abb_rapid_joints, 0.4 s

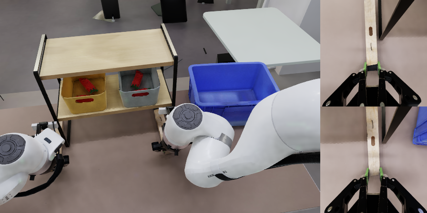R joints -10 -4 43 -147 -30 163 58, 445 -127 28, 41 3 -91, 5 -100 -1, 35. L joints -6 -14 -8 -162 34 170 -50, 433 275 29, 42 3 -91, 5 -100 -1, 35. Camera -69 -11 806, 68 -11 -73, -16 -99 0
T_ROB_R: MoveAbsJ [-10.3,-3.7,42.8,-147.2,-30.0,162.7,57.9], vmax, fine, tool0;
T_ROB_R: g_MoveTo 35.2;
T_ROB_L: MoveAbsJ [-6.4,-14.3,-8.0,-161.8,34.1,169.8,-50.0], vmax, fine, tool0;
T_ROB_L: g_MoveTo 34.8;

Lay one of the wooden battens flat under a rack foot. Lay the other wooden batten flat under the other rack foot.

T_ROB_R: MoveAbsJ [-11.9,-0.6,43.2,-144.5,-36.9,161.3,63.1], vmax, fine, tool0;
T_ROB_R: g_MoveTo 0.3;
T_ROB_L: MoveAbsJ [-4.9,-11.2,-8.0,-160.1,36.3,171.6,-50.2], vmax, fine, tool0;
T_ROB_L: g_MoveTo 0.1;
